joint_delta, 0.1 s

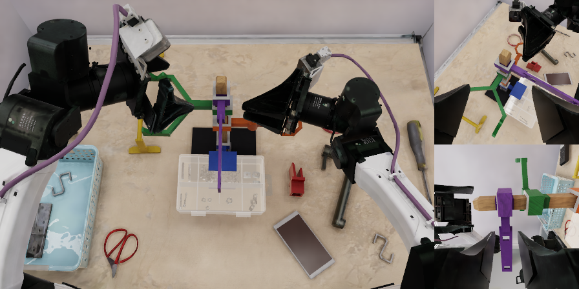R joints 14 90 62 28 -56 88, 354 -51 323, 34 94 -1, 1 -1 -100, 34. L joints -20 91 116 -51 38 17, 348 81 421, 47 -81 -35, -87 -49 -1, 88. Camera -7 1 983, 40 2 -92, 0 -100 -2

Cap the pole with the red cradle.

R498496503494499499501 L500500500500500500501
